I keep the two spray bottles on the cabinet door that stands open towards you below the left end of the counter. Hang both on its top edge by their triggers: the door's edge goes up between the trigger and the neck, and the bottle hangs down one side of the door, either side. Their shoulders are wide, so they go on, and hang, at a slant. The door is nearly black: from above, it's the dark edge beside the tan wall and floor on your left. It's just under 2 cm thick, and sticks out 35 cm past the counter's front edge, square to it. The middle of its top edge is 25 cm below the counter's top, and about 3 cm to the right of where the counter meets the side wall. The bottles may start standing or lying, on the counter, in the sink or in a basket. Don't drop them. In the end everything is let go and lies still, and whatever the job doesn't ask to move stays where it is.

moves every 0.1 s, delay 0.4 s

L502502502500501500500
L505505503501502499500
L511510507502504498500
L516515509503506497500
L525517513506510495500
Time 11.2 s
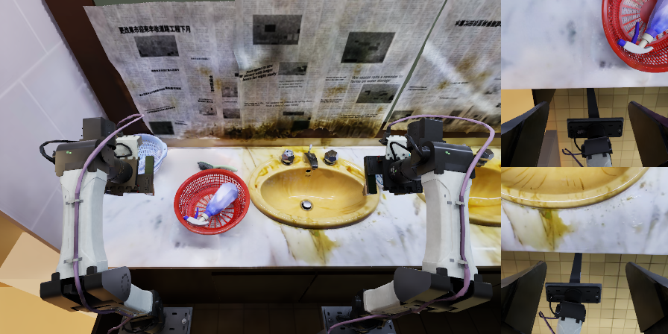C551 R599647356498588548600500503087 L423649352501589545600499500087

L531518516509512494500
L538521520512515492500
L543524523513517491500
L547527526515518490500
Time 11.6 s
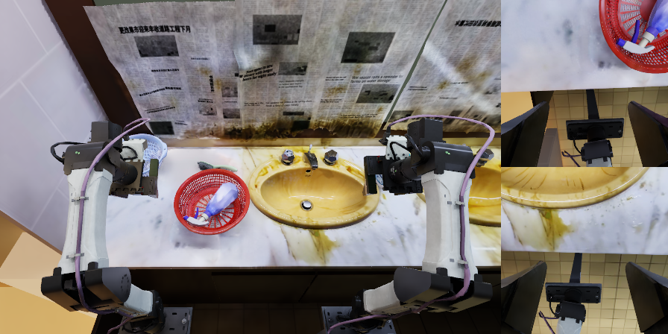C551 R599647356498588548600500503087 L425655354503590543600498497087

L548528528516519490500
L547527527517519490500
L546524527518518490500
L542520525518517490500
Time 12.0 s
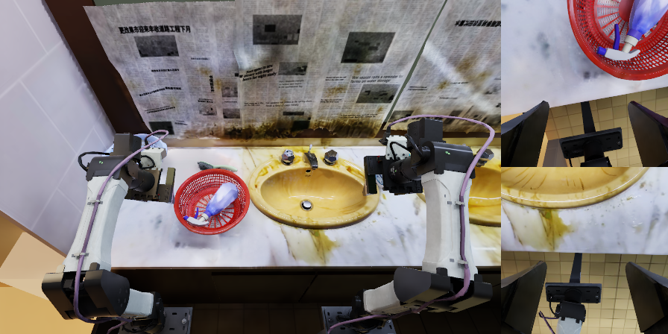C551 R599647356498588548600500503087 L435667358515589544598491484087

L539516524518516490500
L533512522517514491500
L530511519515513492500
L525509516513511493500
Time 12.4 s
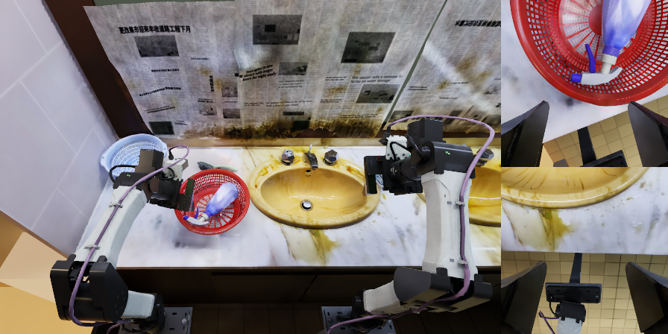C551 R599647356498588548600500503087 L448682362529584545593485468087

L522508513510510494500
L517506511508508496500
L515505509506507496500
L511501506505506497500
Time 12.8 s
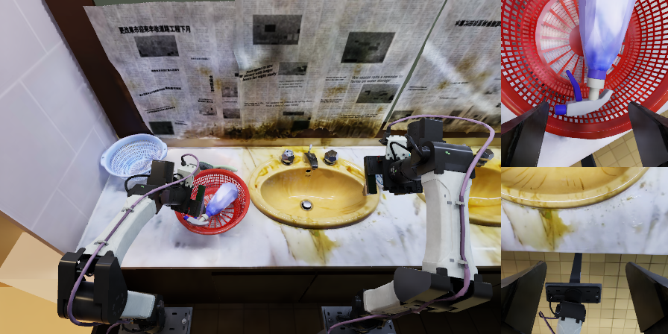C551 R599647356498588548600500503087 L456690366540577550588482456087

L509500504504505498500
L508499502503505498500
L507500501502505499500
L507500500502504499500
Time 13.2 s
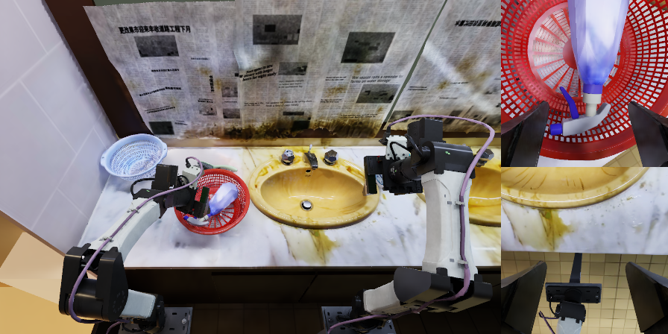C551 R599647356498588548600500503087 L459693369544573552586482452087

L506500500501504499500
L505500500501504499500
L503500500
hold
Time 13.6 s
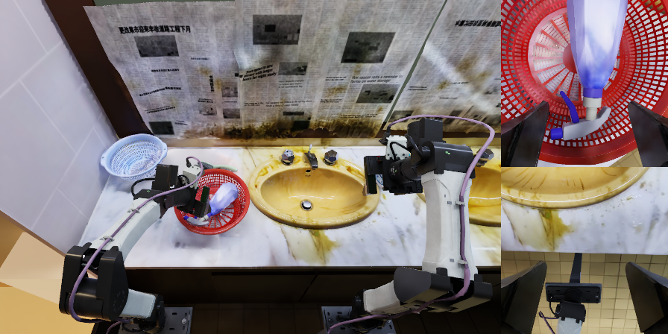C551 R599647356498588548600500503087 L460693370545572553585483450087

hold
hold
hold
hold
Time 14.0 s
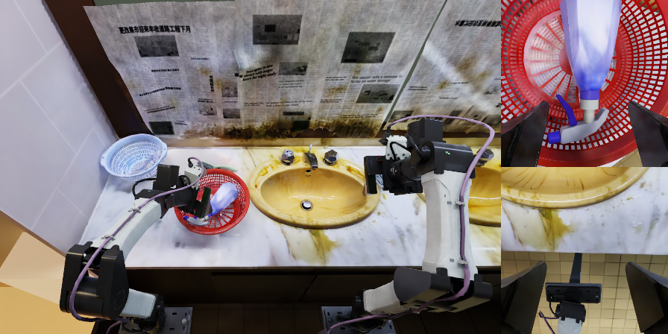C551 R599647356498588548600500503087 L461693370548571552583483447087

L506506504502500502500
L511511509504501505500
L514516512506501507500
L512518516507499509500
L506515518506497507500
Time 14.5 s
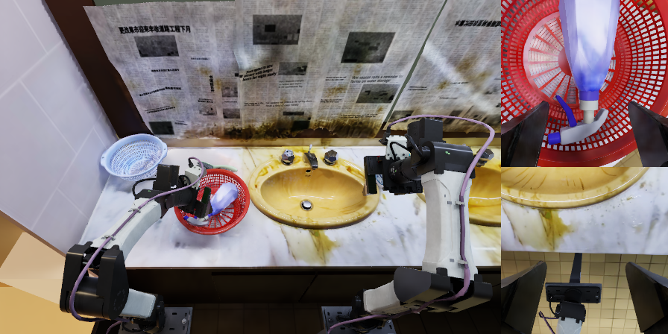C551 R599647356498588548600500503087 L462693370548570552583483447087

L502511519505496506500
L500509518504496504500
L501509517504496503500
L503508517503496502500
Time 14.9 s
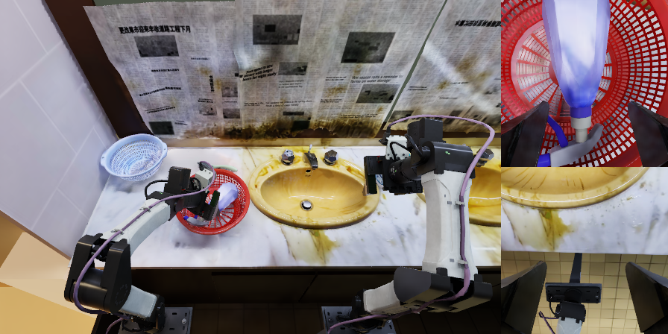C551 R599647356498588548600500503087 L468698371548571551580488442087

L503508517503496502500
L503507516503496501500
L503504517503496501500
L501500515503496501500
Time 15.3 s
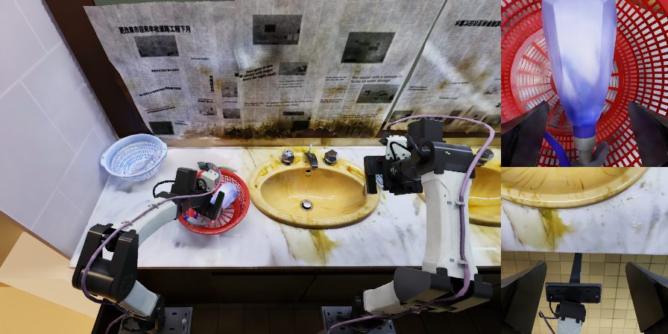C551 R599647356498588548600500503087 L470703375546571553581491441087

L501499514503495501500
L501498515503495500500
L502497515503495500500
L502498515502495500500
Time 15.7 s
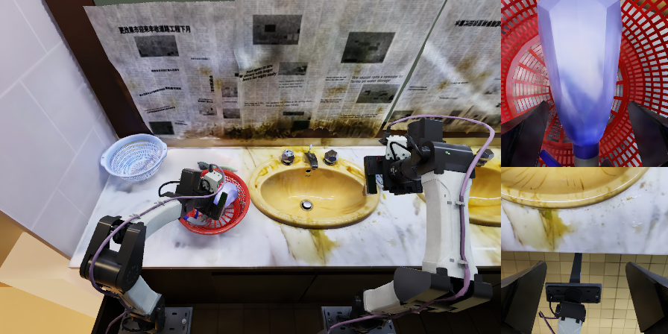C551 R599647356498588548600500503087 L472707377546572552580492441087

L502497515502495500500
L502495516503495500500
L502493517504495500500
L501491516504495500500
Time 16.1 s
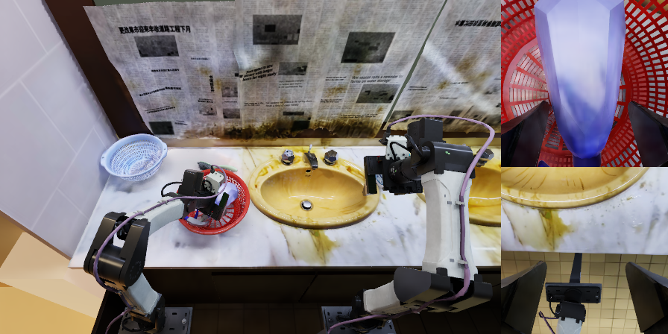C551 R599647356498588548600500503087 L472709378545572552580492441087

L501490516504495500500
L500489515503495500500
L500489514503495500500
L499490513503495500500
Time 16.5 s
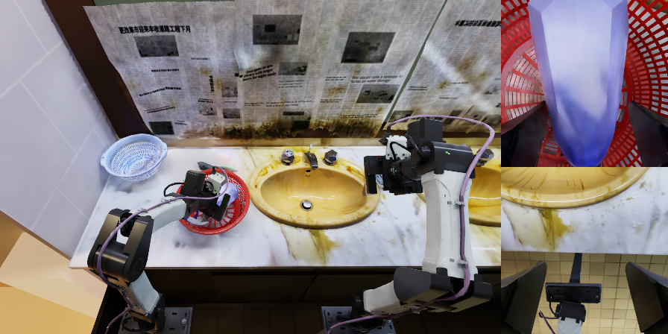C551 R599647356498588548600500503087 L473712379545573552580492441087

L499491512503496500500
L499492510502496500500
L499495507502497500460
L499498503501498500460
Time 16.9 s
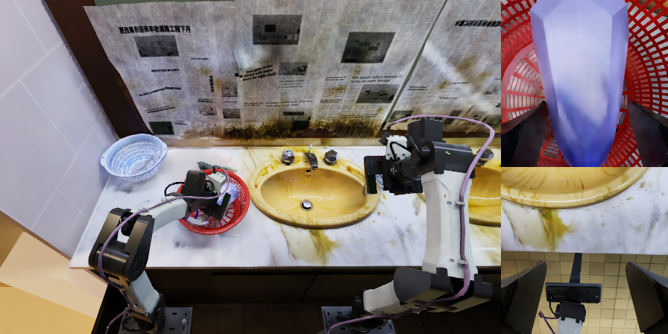C551 R599647356498588548600500503087 L474711380545572553581493441087

L499500501500500500460
L499500501500500500460
L499500501500500500460
L499500500500500500460
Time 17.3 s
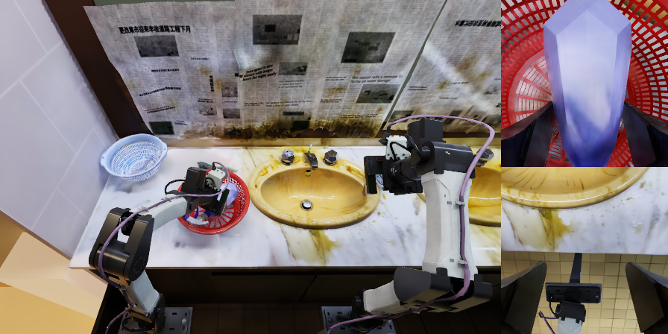C551 R599647356498588548600500503087 L474709382544571555582494443071

L500500501
L500500501
hold
hold
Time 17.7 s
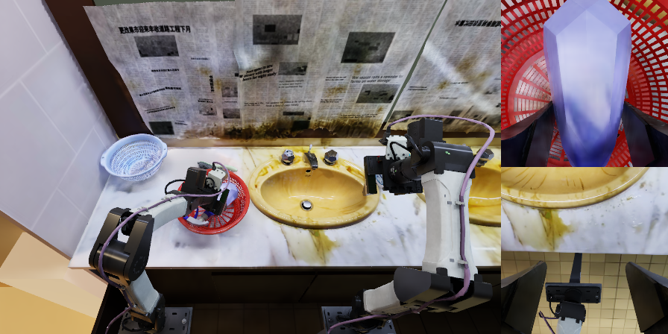C551 R599647356498588548600500503087 L474709382544571555582494444070

L500498500
L500495500
L500490500
L500485500
L500478500
L500471501
L500464503503501500490
L500457505505501500490
L500452506507502500490
L500449507509502501490
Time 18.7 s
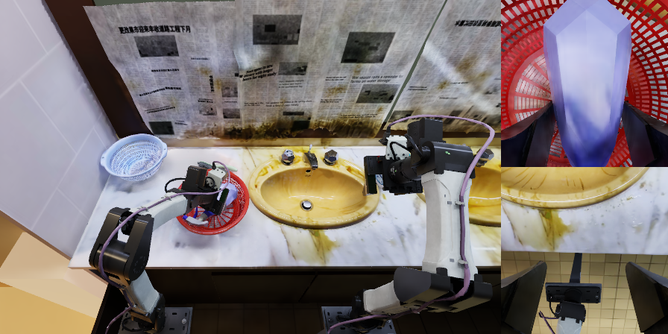C551 R599647356498588548600500503087 L473709382542574553583493444070

L498447506510503502490
L496444505511504502490
L493439504512504503490
L492436503512505504490
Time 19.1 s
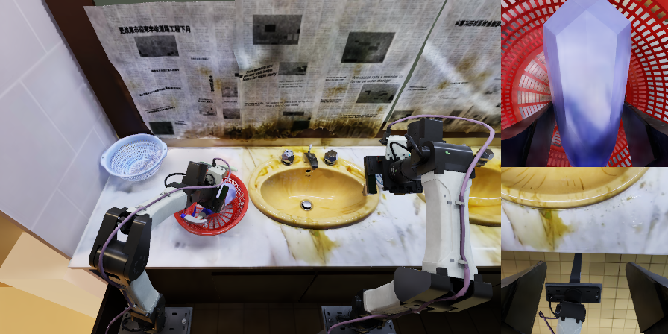C551 R599647356498588548600500503087 L472706381539578550584493446070

L487434502512505506490
L483434500511505507490
L478436496510505508490
L474438493510504509490
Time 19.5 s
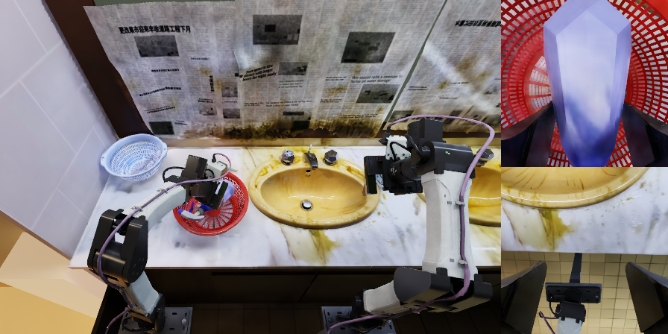C551 R599647356498588548600500503087 L470699381535580549583497445070

L471441489509504510490
L470443487508504510490
L468445486508504510490
L467446485508504510490
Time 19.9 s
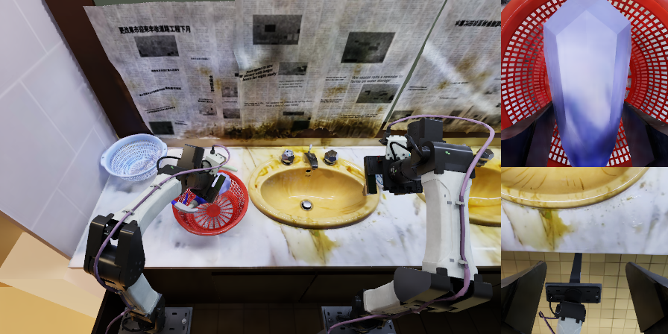C551 R599647356498588548600500503087 L466689382530581550582505442070

L465448482507504510490
L465449481507505511490
L464450479507505511490
L464452478507505511490
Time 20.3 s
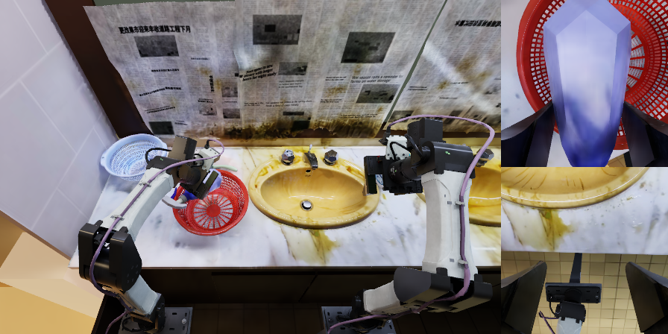C551 R599647356498588548600500503087 L458680379523584549580513441070

L463454476506505512490
L462455476505505513490
L460458474504505513490
L459460473503504514490
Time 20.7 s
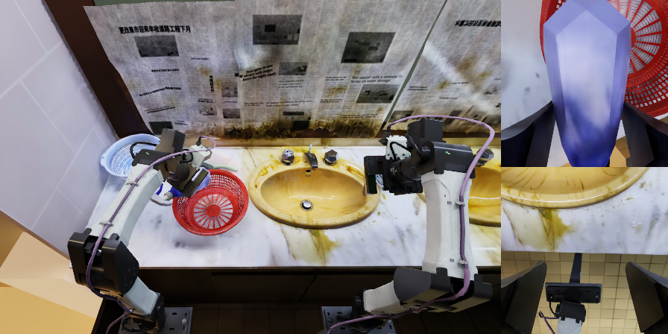C551 R599647356498588548600500503087 L449672376516586548577519439070

L456464470502504515490
L455466469500505516490
L454470467498505517490
L452473466497506518490
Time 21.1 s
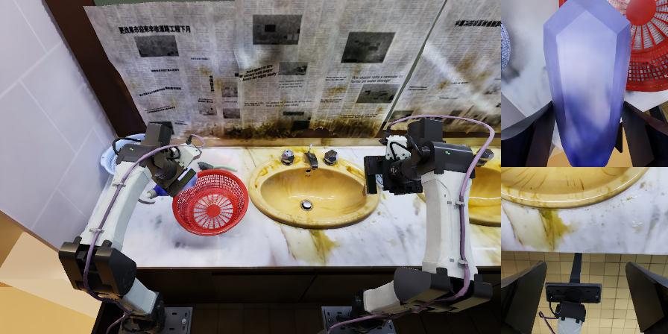C551 R599647356498588548600500503087 L438665371508589546573526437070

L451481465493506519490
L450486464491506520490
L449491464487507520490
L449497465485507520490
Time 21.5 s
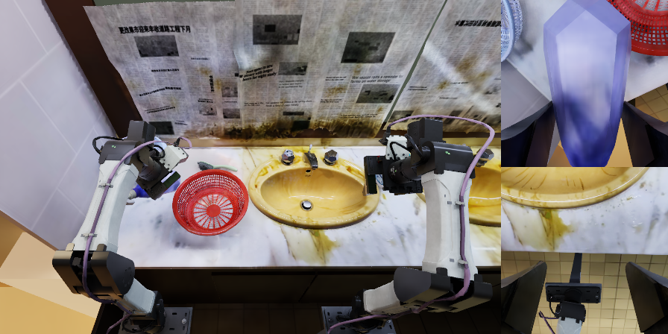C551 R599647356498588548600500503087 L426661366497591541569531435070

L449506465480507521490
L450515465476507521490
L451524464471507521490
L451529465468507520490
